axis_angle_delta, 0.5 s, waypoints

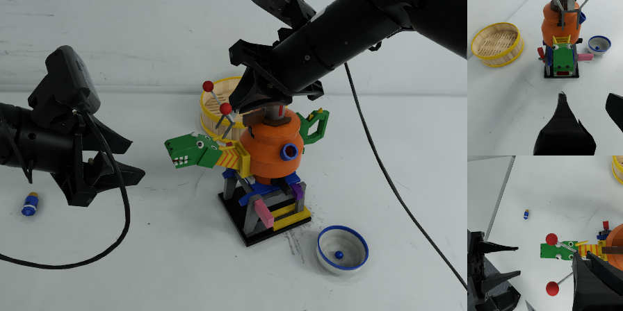R 389 6 273, 26 65 -72, 37 -75 -55, 10. L 313 146 235, 43 -63 -65, -87 -47 -12, 50. Camera 14 19 515, 74 -1 -67, 0 -100 1

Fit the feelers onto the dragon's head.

right position: 1.2 0.6 -1.3; rotation: 0.77 0.62 0.14 1.6; gripper: 0.0
left position: 0.0 0.0 0.0; rotation: -0.42 0.56 -0.72 0.1; gripper: 5.0
